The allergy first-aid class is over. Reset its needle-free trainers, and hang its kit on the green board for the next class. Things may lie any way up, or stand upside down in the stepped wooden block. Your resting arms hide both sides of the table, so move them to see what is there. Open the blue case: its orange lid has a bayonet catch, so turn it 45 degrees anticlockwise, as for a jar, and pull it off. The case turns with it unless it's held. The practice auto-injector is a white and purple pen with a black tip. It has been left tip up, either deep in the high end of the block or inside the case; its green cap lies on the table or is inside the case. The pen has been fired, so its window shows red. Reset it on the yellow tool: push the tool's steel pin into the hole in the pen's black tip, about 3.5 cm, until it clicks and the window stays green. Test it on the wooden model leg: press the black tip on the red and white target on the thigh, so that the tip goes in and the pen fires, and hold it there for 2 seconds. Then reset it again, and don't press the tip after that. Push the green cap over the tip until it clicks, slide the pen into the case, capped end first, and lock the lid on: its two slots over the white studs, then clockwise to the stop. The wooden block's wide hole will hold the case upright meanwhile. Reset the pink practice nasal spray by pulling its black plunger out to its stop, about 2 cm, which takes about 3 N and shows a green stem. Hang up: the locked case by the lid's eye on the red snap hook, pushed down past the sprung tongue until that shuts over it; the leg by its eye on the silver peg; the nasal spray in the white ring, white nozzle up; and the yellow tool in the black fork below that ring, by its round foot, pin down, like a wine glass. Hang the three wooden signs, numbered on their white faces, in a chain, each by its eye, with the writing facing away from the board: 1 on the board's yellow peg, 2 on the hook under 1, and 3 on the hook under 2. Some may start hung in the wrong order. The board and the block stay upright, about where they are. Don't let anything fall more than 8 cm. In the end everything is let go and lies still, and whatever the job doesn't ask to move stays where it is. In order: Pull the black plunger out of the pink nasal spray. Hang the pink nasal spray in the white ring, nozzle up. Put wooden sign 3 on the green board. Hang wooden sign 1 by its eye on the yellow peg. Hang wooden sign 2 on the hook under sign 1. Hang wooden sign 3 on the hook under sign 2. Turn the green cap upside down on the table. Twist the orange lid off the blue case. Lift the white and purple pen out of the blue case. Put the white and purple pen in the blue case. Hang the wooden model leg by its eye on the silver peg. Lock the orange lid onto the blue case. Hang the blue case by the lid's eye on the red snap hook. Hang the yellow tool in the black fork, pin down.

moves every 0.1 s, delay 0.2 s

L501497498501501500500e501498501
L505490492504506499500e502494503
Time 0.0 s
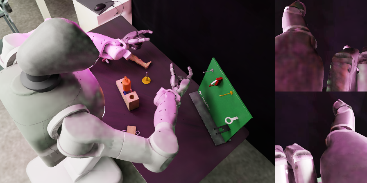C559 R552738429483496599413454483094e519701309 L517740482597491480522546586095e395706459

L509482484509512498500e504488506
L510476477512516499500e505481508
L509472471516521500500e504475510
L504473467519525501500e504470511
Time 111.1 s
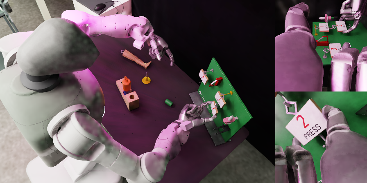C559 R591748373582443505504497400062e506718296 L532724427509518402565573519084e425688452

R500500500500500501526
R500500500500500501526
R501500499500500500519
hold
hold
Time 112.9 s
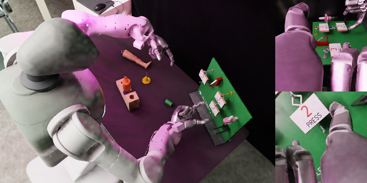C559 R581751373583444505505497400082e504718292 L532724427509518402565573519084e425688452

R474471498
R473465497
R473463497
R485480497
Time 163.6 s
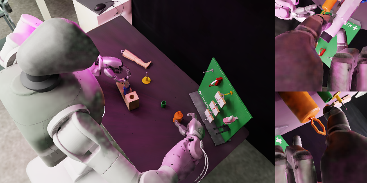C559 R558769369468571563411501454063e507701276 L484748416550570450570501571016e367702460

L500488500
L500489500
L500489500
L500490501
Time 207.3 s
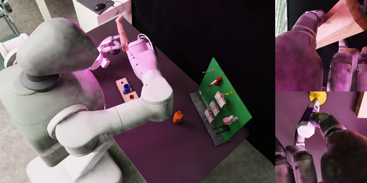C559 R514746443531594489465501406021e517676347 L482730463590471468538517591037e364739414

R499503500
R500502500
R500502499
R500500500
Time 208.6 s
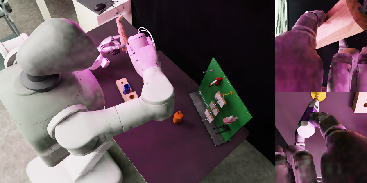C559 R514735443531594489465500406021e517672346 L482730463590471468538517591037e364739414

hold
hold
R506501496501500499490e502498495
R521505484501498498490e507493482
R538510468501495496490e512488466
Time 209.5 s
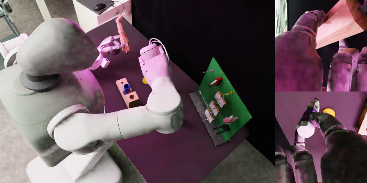C559 R530738426536593493473503404021e522665329 L482730463590471468538517591037e364739414

R510515449499493504490e499495459
R504509469499496503490e498498475
R501503490e499500491
hold
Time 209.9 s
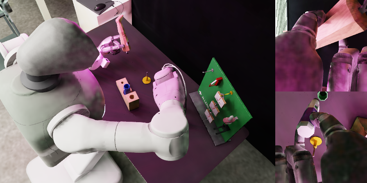C559 R539746401533594495486500401021e523661309 L482730463590471468538517591037e364739414

hold
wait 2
R499500499
R498500498
R499500497
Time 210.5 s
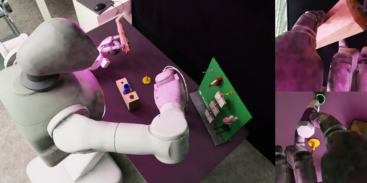C559 R538746401532595495486500401021e523661308 L482730463590471468538517591037e364739414

R499501497
R498501498501500499490
R499500498
R500501498
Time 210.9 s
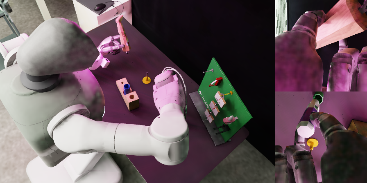C559 R537746400533594496486501401021e523661307 L482730463590471468538517591037e364739414

R499502498
R498502498
R499502498
R500502499
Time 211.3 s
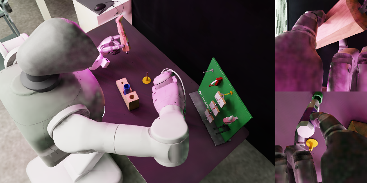C559 R537747399533594496486501401021e523661306 L482730463590471468538517591037e364739414

R500502500
R500503500
R501503500
R501503500
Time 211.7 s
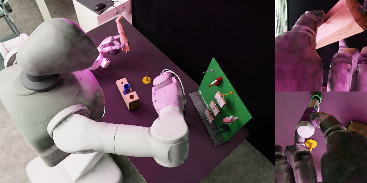C559 R536748399533594496486501401021e523662306 L482730463590471468538517591037e364739414

R500503500
R500503500
R501504500
R501504500
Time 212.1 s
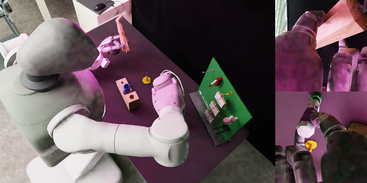C559 R536749399533594496486501401021e523662306 L482730463590471468538517591037e364739414

R500502500
R500502500
R500503500
R500504500
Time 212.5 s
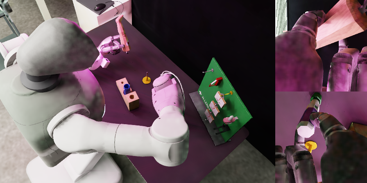C559 R536751399533594496486501401021e523663307 L482730463590471468538517591037e364739414

R501504500
R501503500
R500503500
R500503500
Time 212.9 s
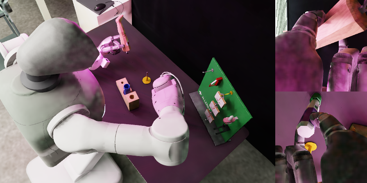C559 R536752399533594496486501401021e523663307 L482730463590471468538517591037e364739414

R501503500
R501503500
R500503500
R500502500
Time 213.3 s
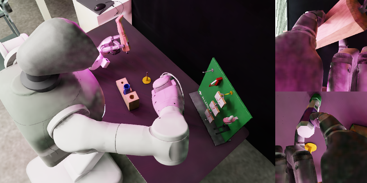C559 R536753399533594496486501401021e523664307 L482730463590471468538517591037e364739414

R500503500
R501503500
R501503500
R500504500
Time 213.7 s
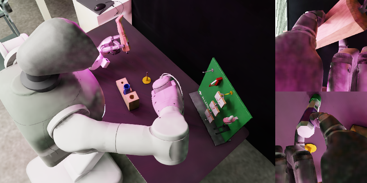C559 R536754399533594496486501401021e523664308 L482730463590471468538517591037e364739414

R500504500
R500502500
R501502500
R501503500
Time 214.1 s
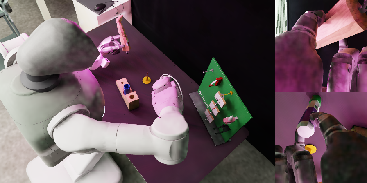C559 R536756399533594496486501401021e523665308 L482730463590471468538517591037e364739414

R500504500
R500504500
R500502500
R500502500
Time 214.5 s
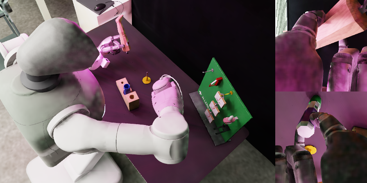C559 R537757399533594496486501401021e524666309 L482730463590471468538517591037e364739414

R500502500
R500502500
R501502500
R501502500
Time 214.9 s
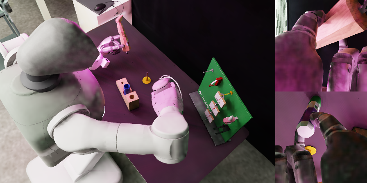C559 R536758399533594496486501401021e524666309 L482730463590471468538517591037e364739414

R500502499
R500502500
R500502500
hold
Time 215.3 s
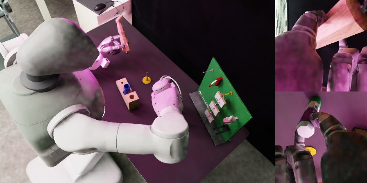C559 R537759399533594496486501401021e524666309 L482730463590471468538517591037e364739414

R500500500
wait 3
R499489500
R499477500
R495467503
R489463505
R487460505
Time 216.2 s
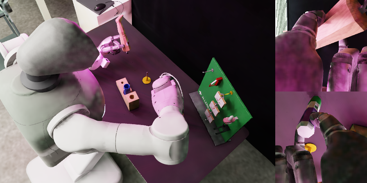C559 R536752399533594496486501401021e523663307 L482730463590471468538517591037e364739414

R486459505
R485459506
R485459506
R493477503
